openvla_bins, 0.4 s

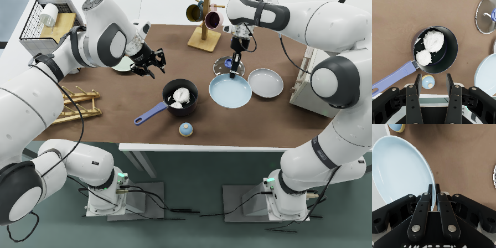R 209 -220 966, -11 84 54, 22 -50 83, 8. L -110 -200 843, 37 33 87, 89 -39 -23, 44. Camera 930, -1 -44 -90

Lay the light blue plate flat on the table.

174 175 147 127 88 49 1 40 131 122 119 92 147 127
